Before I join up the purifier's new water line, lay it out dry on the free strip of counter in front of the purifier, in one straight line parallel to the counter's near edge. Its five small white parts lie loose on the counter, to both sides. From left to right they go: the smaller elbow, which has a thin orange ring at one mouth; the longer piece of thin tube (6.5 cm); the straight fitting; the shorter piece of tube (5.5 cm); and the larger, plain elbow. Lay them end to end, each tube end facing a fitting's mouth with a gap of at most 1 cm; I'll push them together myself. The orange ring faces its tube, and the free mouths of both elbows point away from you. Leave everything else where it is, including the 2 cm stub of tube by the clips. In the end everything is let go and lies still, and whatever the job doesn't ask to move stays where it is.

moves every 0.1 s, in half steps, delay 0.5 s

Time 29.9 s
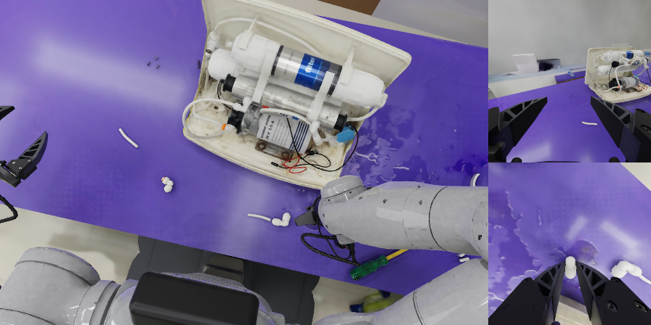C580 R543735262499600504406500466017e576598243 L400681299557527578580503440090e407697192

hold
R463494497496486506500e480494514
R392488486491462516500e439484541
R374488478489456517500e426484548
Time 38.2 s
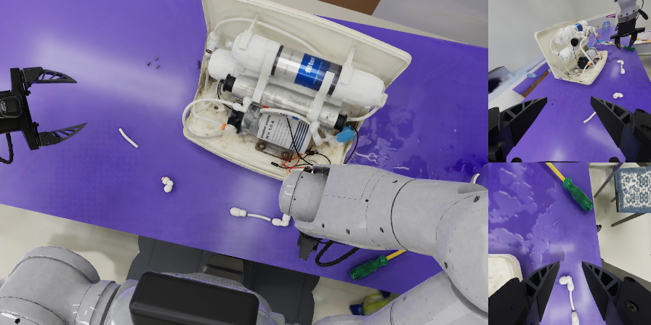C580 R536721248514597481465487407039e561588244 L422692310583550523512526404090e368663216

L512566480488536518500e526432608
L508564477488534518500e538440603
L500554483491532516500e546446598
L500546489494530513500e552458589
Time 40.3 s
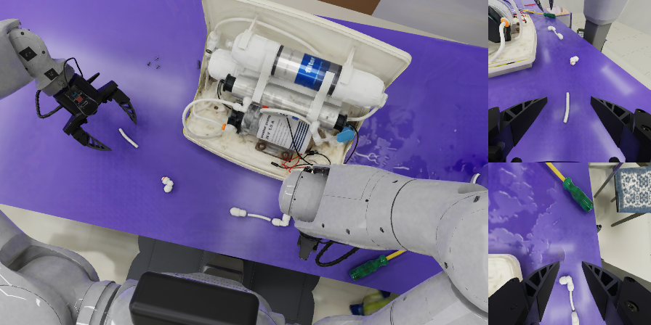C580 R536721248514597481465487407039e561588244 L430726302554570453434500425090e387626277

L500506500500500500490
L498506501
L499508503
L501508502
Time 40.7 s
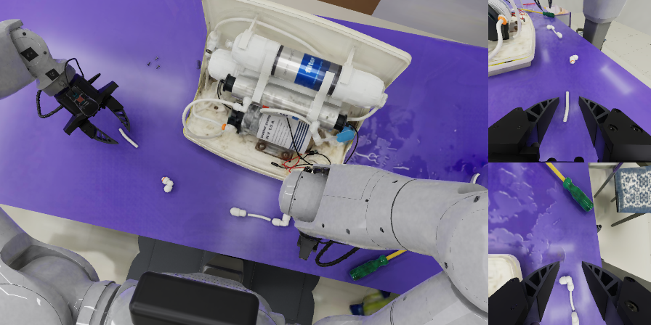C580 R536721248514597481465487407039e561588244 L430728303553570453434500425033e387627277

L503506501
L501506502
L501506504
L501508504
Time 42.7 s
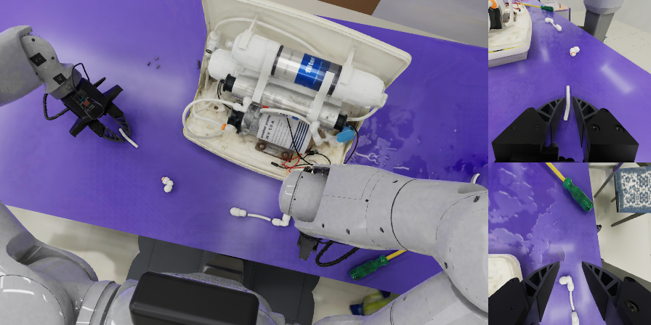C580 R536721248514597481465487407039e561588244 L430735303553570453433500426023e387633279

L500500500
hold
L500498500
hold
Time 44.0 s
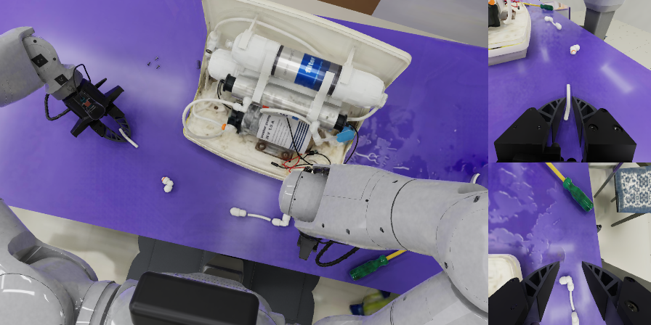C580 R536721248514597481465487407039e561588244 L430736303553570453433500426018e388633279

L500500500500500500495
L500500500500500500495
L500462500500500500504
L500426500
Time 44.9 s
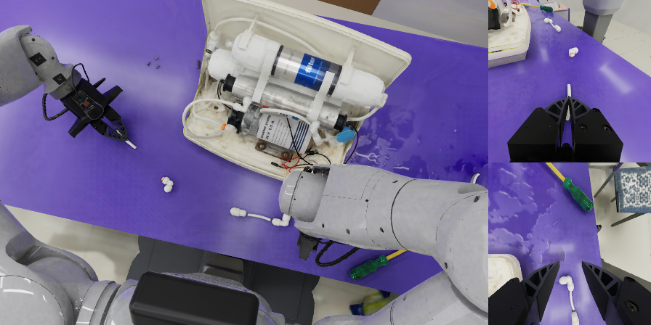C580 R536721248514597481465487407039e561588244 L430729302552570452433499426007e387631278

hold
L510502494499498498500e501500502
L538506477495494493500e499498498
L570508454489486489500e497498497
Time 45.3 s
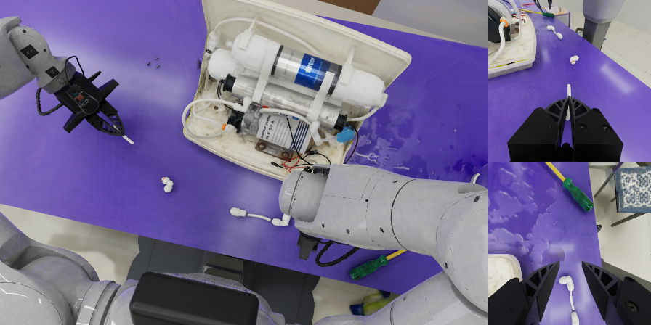C580 R536721248514597481465487407039e561588244 L430726303553571453433501426007e385628275

L596508431486480486500e493494492
L607506416486478486500e492492490
L608502407485476489500e492492490
L598496409486476491500e492492490
L583492415486478492500e492494490
L561490431489484494500e495496491
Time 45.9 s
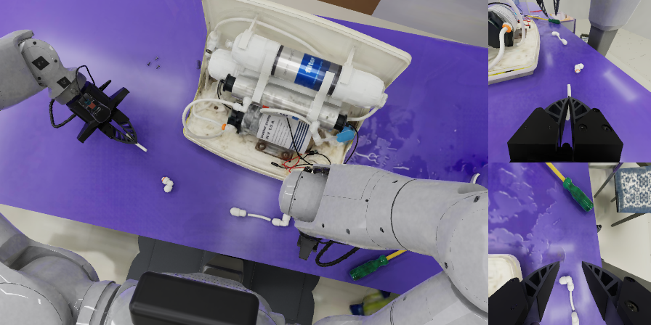C580 R536721248514597481465487407039e561588244 L440728297560565454439500421007e384628275

L537492456494490496500e496498495
L515498483e499498498
L504500499
hold
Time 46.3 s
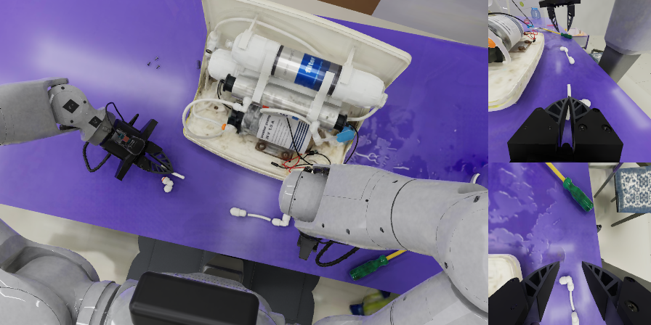C580 R536721248514597481465487407039e561588244 L461729280572556460454496411007e383626273

hold
hold
L508500499501498502500e501498502
L525502493500492506500e500496500
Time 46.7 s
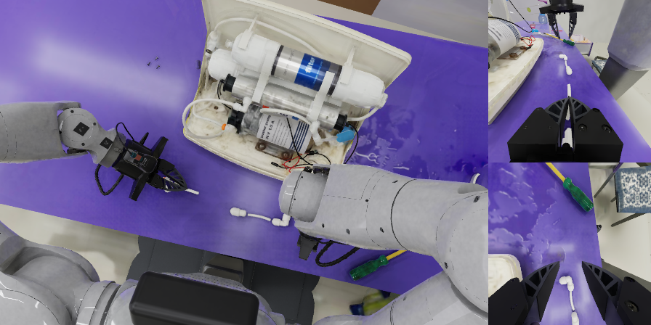C580 R536721248514597481465487407039e561588244 L468727272576553463460493409007e382626272

L546500480501486508500e499494498
L559496469504482511500e499492496
L558494461509482513500e498490494
L550490457512484515500e498490494
L535488458512488515500e498492494
L525484465513492512500e498492494
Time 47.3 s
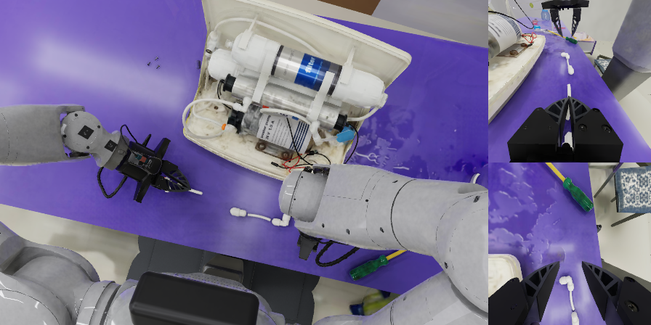C580 R536721248514597481465487407039e561588244 L471728272576556467465492407007e382625272

L515486479511496506500e499494496
L509490490e499498498
L502496499
hold
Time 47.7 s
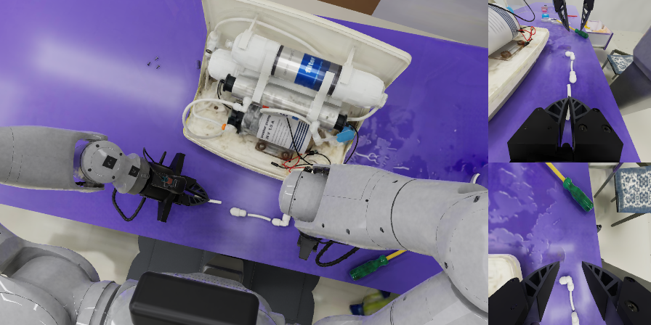C580 R536721248514597481465487407039e561588244 L481729264571568482479496402007e382624271

hold
hold
hold
L503512501500502500490
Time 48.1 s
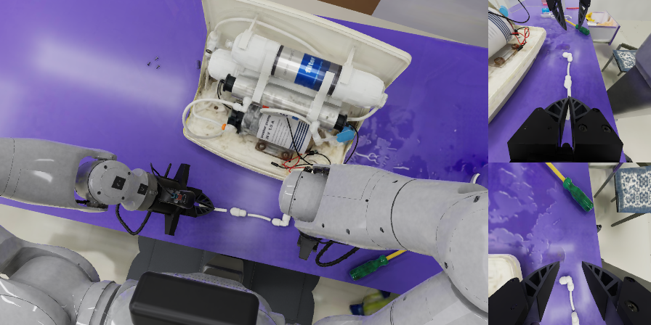C580 R536721248514597481465487407039e561588244 L483727261569571487481500402007e382623271

L503524503
L503526503
L502526499
L502528499
L500528500
L499520498
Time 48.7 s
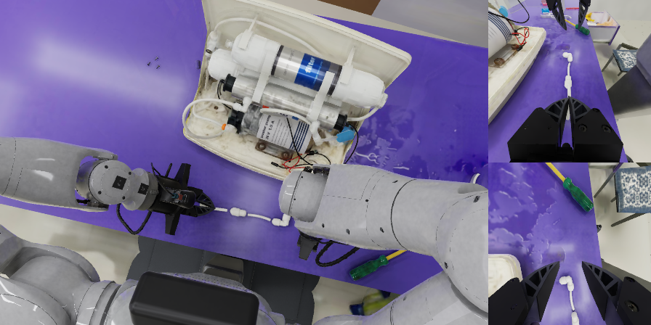C580 R536721248514597481465487407039e561588244 L483728262569571487481501402007e382624272

L500514500
L503510501
L501506502
Le515492511
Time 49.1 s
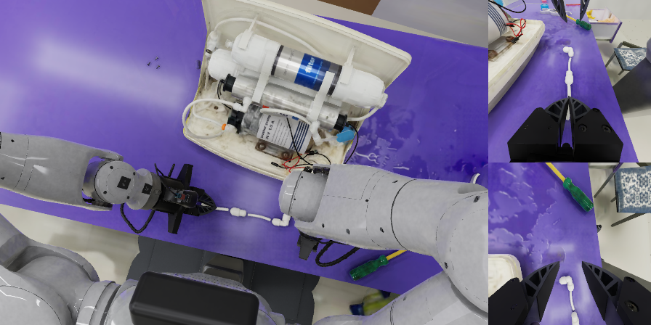C580 R536721248514597481465487407039e561588244 L484733262569571487480501402007e385627275

L501502502e518490512
hold
L501502502500500500514
L499502503500500500509
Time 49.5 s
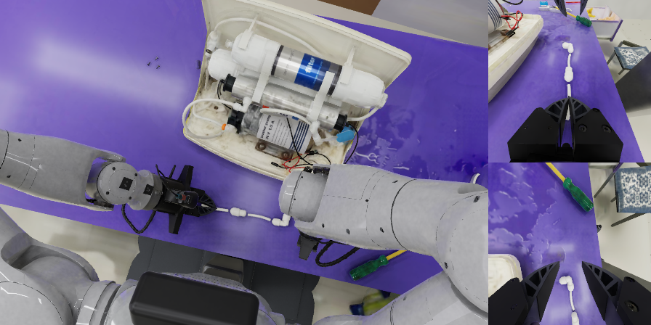C580 R536721248514597481465487407039e561588244 L484736262569571486480500402007e387628277

L500502500500500500506
hold
hold
hold
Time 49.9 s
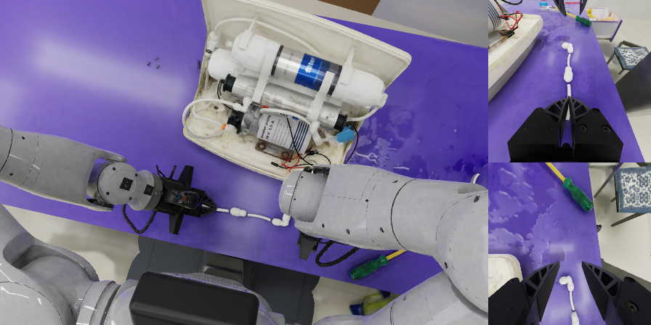C580 R536721248514597481465487407039e561588244 L484736262570571486480501402009e388627278

L499464498498500501533
L500426500498500501533
L505438507503500497522
L504474511505498496505
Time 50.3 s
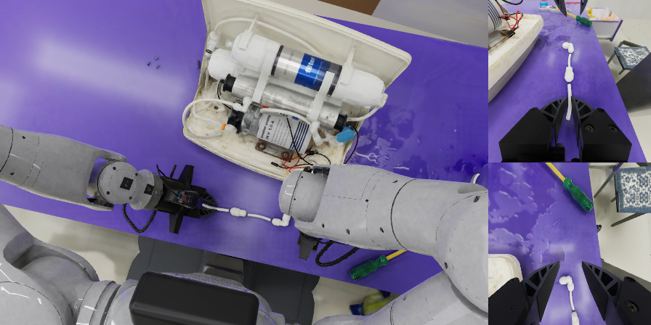C580 R536721248514597481465487407039e561588244 L484736262570571486480501402016e388626278

L501496504
L503496501
L504496499
L504496499
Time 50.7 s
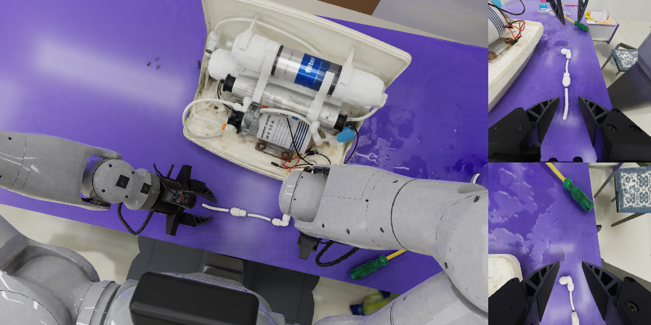C580 R536721248514597481465487407039e561588244 L483729261569571485480499402046e386622275

hold
hold
hold
L489502504502508506500e507486502
L456508513510526520500e520456503
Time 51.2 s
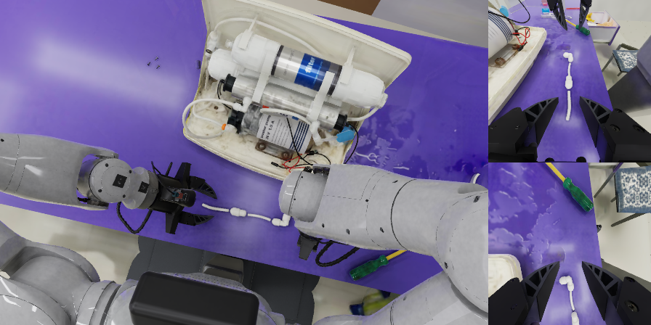C580 R536721248514597481465487407039e561588244 L483727262570571486481500402049e385620273

L409516535518540540500e535422497
L374508563525542553500e544402487
L369494578525532553500e542404475
L403486565519518538500e532430477
L456490536509508518500e515468488
L487498511502502506500
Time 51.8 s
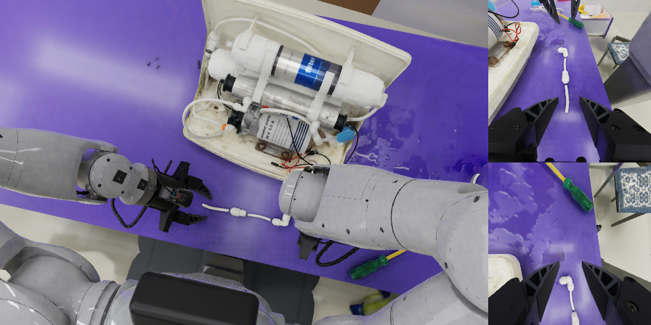C580 R536721248514597481465487407039e561588244 L475729263557580479465501406049e388614272

hold
hold
hold
L500512500501500502495
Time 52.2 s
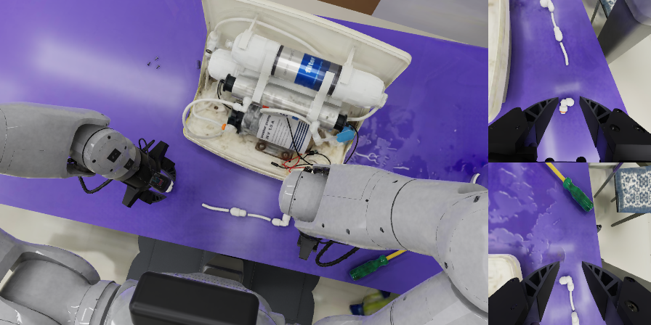C580 R536721248514597481465487407039e561588244 L456727274531594483450500413049e393601270

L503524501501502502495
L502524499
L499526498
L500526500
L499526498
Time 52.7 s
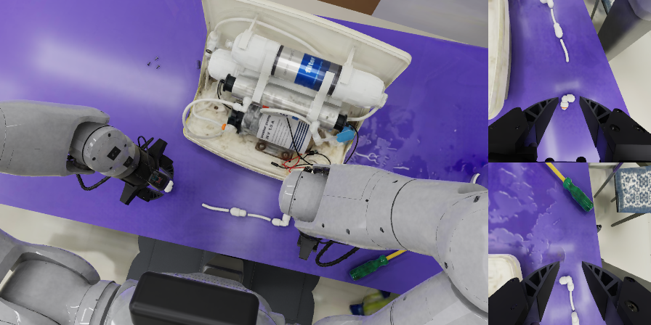C580 R536721248514597481465487407039e561588244 L456728274530594483450500413048e394601270

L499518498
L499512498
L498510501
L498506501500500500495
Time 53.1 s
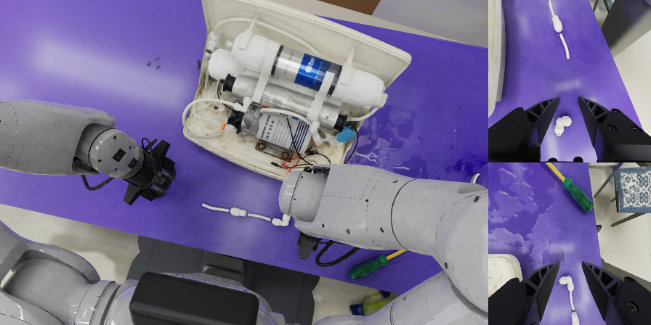C580 R536721248514597481465487407039e561588244 L457733274530594483449500414045e395604274

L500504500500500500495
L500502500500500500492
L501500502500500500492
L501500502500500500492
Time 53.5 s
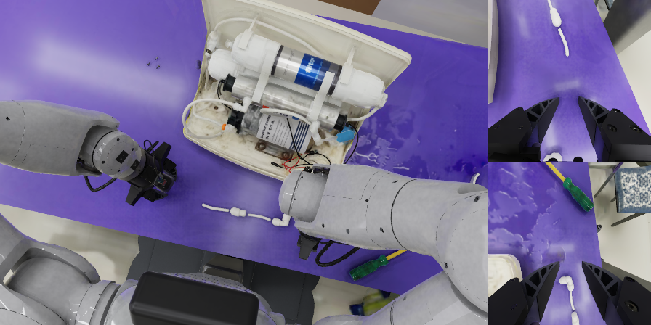C580 R536721248514597481465487407039e561588244 L457736274530594483449500414045e396606276

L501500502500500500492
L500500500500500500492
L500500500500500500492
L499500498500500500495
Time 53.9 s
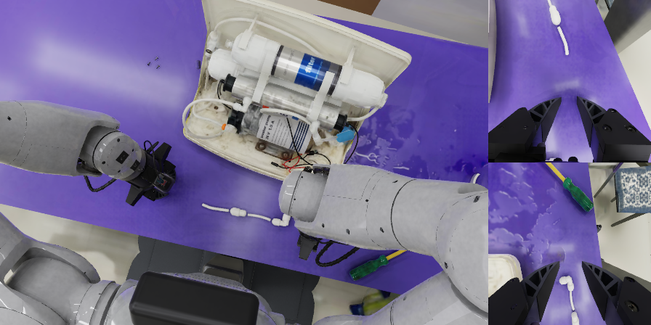C580 R536721248514597481465487407039e561588244 L457736274530594482450500414037e396606276

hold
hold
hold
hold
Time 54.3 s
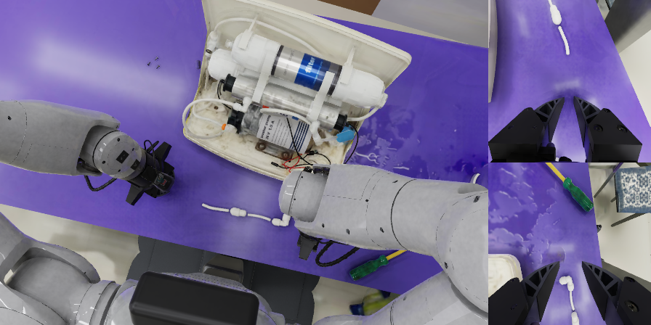C580 R536721248514597481465487407039e561588244 L457736274530594483450500414024e396606276

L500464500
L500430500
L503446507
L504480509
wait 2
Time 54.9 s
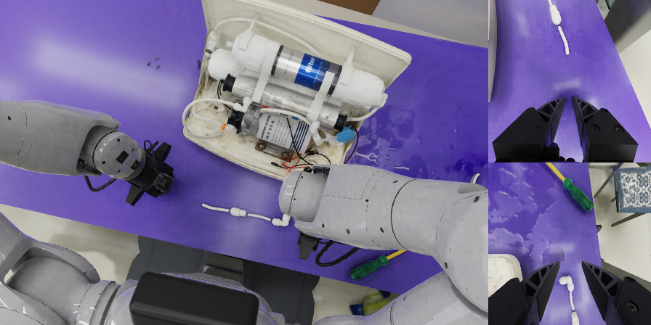C580 R536721248514597481465487407039e561588244 L457735274529594482450500414023e396606275

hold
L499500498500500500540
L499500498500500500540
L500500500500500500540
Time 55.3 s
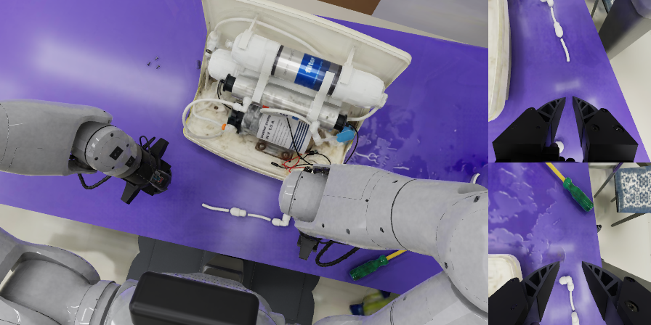C580 R536721248514597481465487407039e561588244 L457727274530594483449500414023e394600270

L499500503500500500521
L498500501500500500509
hold
hold
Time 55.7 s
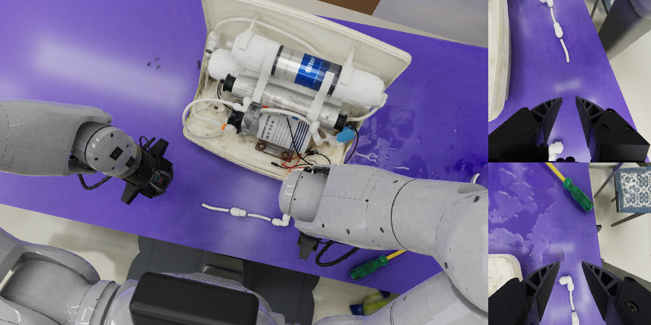C580 R536721248514597481465487407039e561588244 L457727274530594483449500414054e394600270

hold
hold
hold
hold
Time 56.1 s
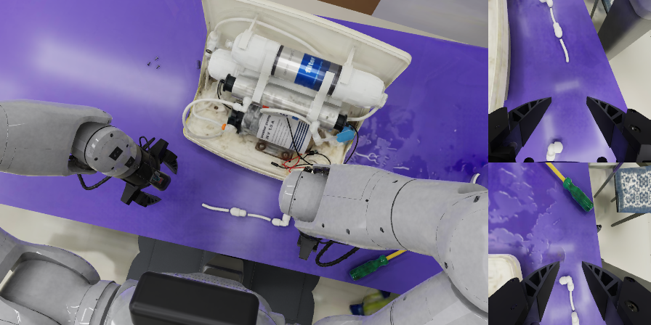C580 R536721248514597481465487407039e561588244 L457727274530594483449500414075e394600270

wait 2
L490496508e500494494
L461484528e498478477
L423468551e494460455
L392452565e489452438
L379440564e487454428
L388442549e489462433
L422458532e493476453
L465480514e497490480
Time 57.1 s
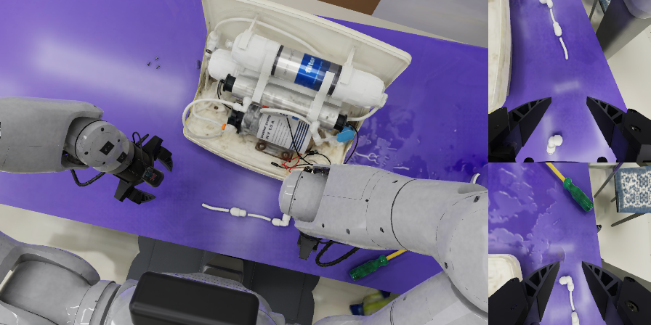C580 R536721248514597481465487407039e561588244 L450724278531593481449499414075e393596265

L491494505
hold
hold
hold
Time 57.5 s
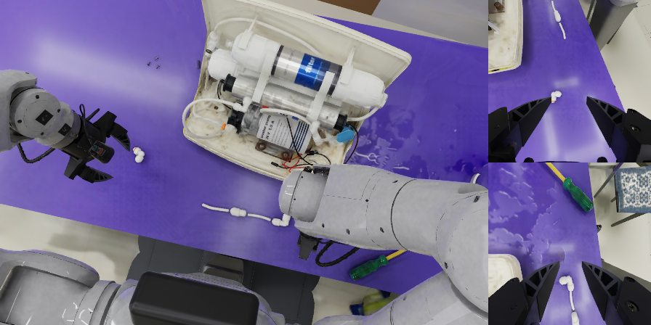C580 R536721248514597481465487407039e561588244 L429714286530594482449500414075e391590255

L508502505500496500500e503500503
L530508516503480497500e507502512
L551518532505462496500e510504522
L556528534504448499500e513508529
L549536533501442504500e516510535
L530542516498440511500e517512538
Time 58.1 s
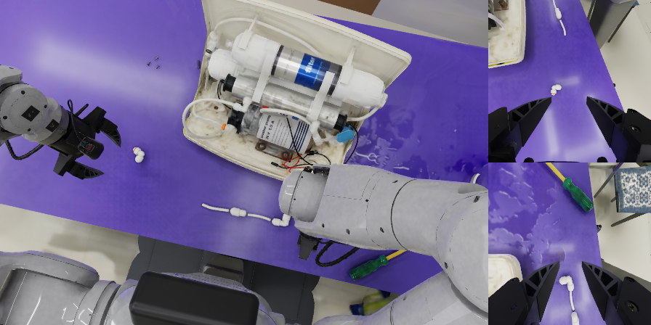C580 R536721248514597481465487407039e561588244 L429714287530594483450500413075e391589253

L510546498494446517500e516514537
L495544481491454521500e515514533
L488534475491466521500e513512527
L491522476492482514500e509508518
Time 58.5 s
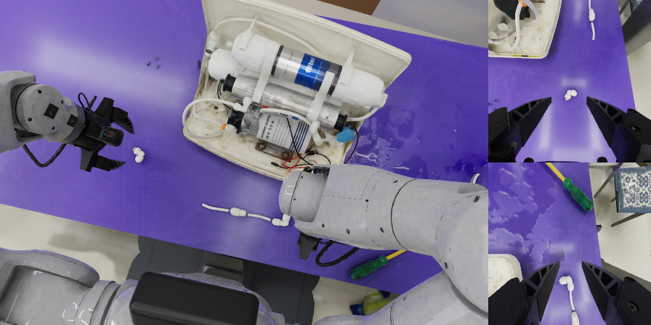C580 R536721248514597481465487407039e561588244 L438718296534594499485505401075e393590258

L499510487496494506500e503504507
L500504494
hold
hold
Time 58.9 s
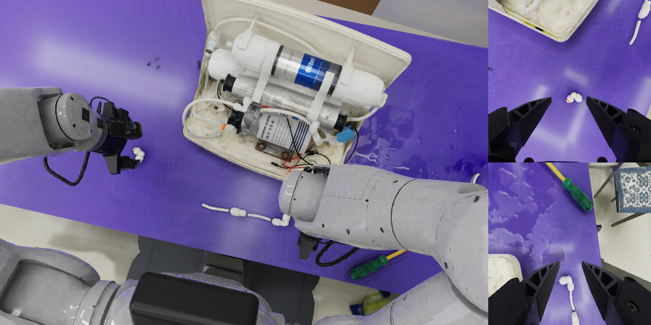C580 R536721248514597481465487407039e561588244 L438725296521598505517502401075e396592263

hold
hold
L499512498500502500495
L499524496500504500495
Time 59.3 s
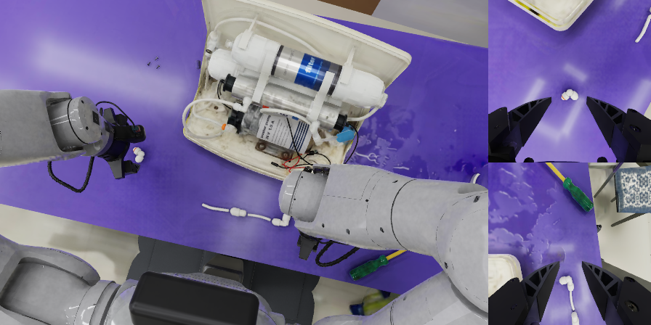C580 R536721248514597481465487407039e561588244 L437727294517599504522500402075e397594266

L501524497499502498492
L500524500499500498492
L501524502502500499492
L500526500500500500492
L502516499500500500492
L501512502500500500492
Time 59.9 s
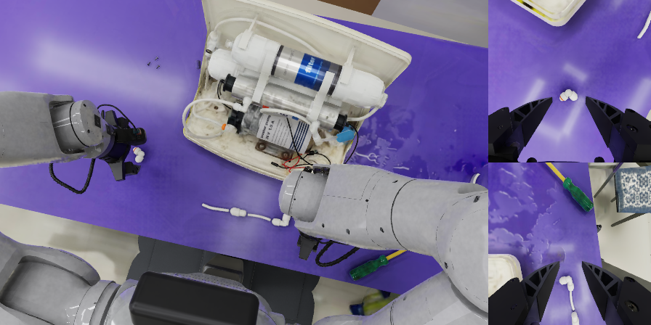C580 R536721248514597481465487407039e561588244 L437730293517599503521500402070e396595267

L503510501500500500493
L501506502500500500492
L501502502500500500492
L501500504500500500492
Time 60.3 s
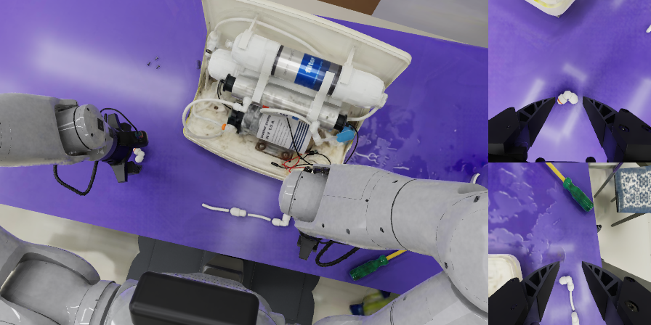C580 R536721248514597481465487407039e561588244 L437735293517598504521500402059e396598270

L501500502499500498492
L501500502500500500492
L499500503502500499492
L499500503500500500492
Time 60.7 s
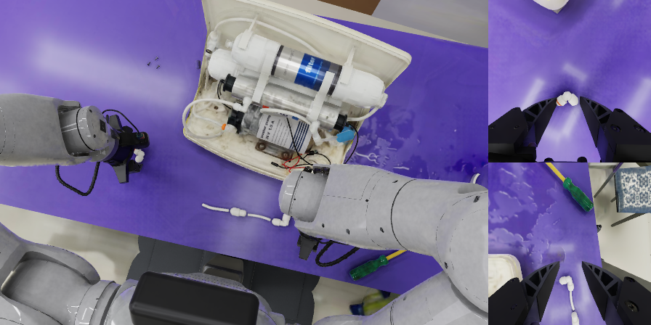C580 R536721248514597481465487407039e561588244 L437736292517599504521500402047e396600271

L500500500500500500493
L500500500500500500495
L500500500500500500495
L500464500500500500506
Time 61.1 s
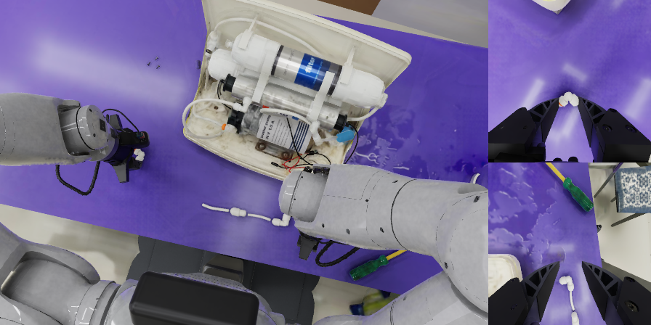C580 R536721248514597481465487407039e561588244 L437736293517598504521500402037e396600271

L500430500
L500444506
L501478508
hold
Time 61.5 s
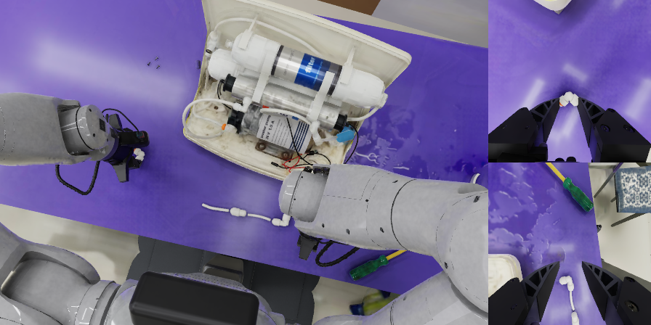C580 R536721248514597481465487407039e561588244 L437736293517598504521500402036e396599271

hold
hold
L503500497500504500500e500500500
L516500492499516498500e501502504
